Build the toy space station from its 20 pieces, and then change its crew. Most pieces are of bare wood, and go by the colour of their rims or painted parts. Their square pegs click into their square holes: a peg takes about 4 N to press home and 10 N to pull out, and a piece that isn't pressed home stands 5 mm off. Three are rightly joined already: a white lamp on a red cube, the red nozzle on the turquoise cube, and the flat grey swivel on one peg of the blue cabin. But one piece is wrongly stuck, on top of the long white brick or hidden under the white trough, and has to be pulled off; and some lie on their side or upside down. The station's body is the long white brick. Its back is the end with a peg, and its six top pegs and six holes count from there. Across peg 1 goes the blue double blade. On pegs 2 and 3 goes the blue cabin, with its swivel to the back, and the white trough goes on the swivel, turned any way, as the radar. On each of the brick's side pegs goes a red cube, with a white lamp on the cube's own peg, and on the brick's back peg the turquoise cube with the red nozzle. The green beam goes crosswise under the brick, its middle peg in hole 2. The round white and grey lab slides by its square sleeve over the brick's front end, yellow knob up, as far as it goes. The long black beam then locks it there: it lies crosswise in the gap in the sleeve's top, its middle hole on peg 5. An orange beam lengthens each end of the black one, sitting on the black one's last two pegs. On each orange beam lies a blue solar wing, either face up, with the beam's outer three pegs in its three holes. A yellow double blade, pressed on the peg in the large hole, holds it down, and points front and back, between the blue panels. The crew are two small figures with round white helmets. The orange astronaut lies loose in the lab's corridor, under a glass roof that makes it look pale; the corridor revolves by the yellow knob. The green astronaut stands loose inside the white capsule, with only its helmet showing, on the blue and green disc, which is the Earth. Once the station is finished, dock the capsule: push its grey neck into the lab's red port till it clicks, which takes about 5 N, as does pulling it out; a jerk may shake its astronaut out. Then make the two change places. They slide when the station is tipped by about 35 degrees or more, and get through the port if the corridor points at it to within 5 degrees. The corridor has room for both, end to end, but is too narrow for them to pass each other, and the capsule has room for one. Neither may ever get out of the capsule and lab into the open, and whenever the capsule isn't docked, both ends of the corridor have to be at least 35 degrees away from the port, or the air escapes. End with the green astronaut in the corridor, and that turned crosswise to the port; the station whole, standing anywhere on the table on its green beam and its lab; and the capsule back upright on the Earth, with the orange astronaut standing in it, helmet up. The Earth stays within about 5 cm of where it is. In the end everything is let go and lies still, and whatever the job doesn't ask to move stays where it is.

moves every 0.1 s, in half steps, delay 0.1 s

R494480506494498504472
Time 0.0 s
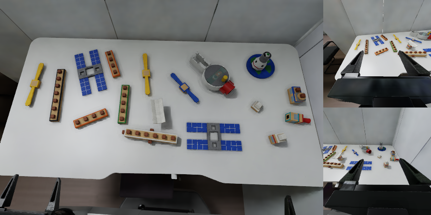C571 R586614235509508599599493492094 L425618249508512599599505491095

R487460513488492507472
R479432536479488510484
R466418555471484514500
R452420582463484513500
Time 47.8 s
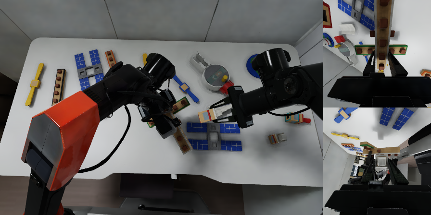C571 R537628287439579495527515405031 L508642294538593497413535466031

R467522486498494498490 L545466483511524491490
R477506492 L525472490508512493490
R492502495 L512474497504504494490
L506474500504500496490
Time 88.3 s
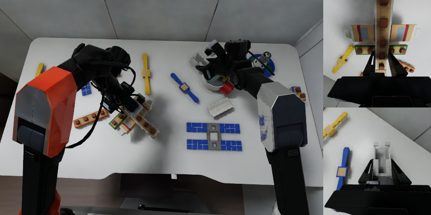C571 R542664355450565557576500566038 L470654303519596482433499425031

R498498502500502500463
R498500500500500500463
hold
hold
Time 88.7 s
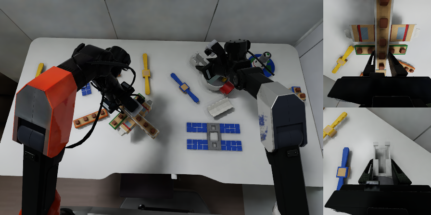C571 R542664355451565558576500565038 L470654303519596482433499425031

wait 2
R500490500
R502478502
R504462502
R504442504504502500490
R506432504508502501490
R504430502508500501490
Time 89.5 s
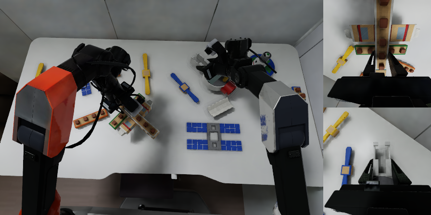C571 R542660353451566556576501565038 L470654303519596482433499425031

R506450498
R506466496
R506478498
R504482502
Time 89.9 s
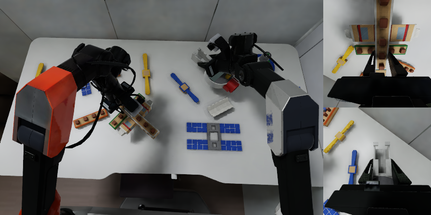C571 R542655352451566556576501565038 L470654303519596482433499425031

R504484506
R504482506
R504482506
R504482506
R504486506
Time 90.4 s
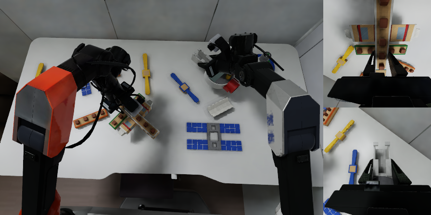C571 R542654352451566557576500565038 L470654303519596482433499425031

R502492504
hold
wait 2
R493496482
R483496463500498500490
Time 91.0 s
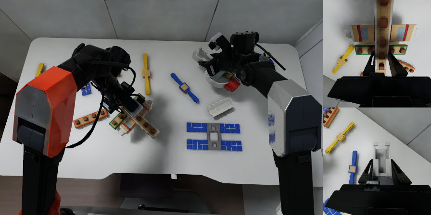C571 R543653352451565558576499565038 L470654303519596482433499425031

R475494436
R470496422498496500490
R468498414
R472502414498496500490
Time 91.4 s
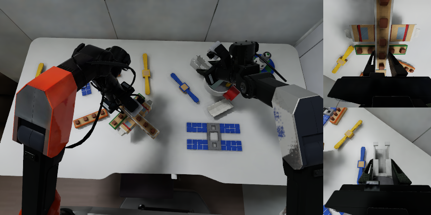C571 R539651339450564558575499566038 L470654303519596482433499425031

R474504412
R474504412498496500490
R472504412
R472506414498496500490
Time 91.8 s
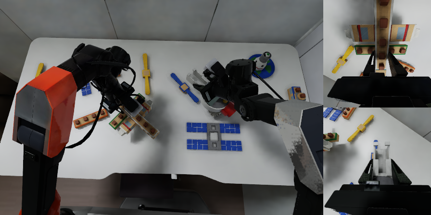C571 R534651324448564557574499568038 L470654303519596482433499425031

R472506414
R474506414498496500490
R472506414498494500490
R472508414
